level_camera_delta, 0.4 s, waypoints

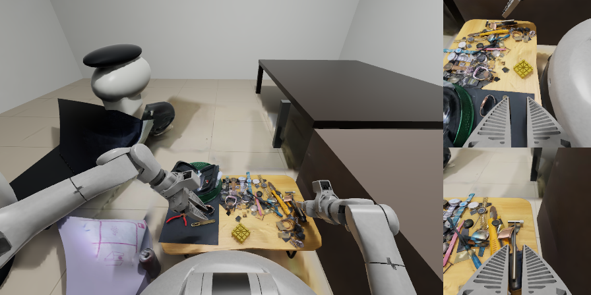R 361 666 500, -1 75 66, 100 0 2, 25. L -64 608 408, 53 85 5, 9 0 -100, 32. Base. Camera 738, 0 58 81, 100 -1 0

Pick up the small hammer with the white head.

R502514514501500500501 L501499500500500500501 B500500501
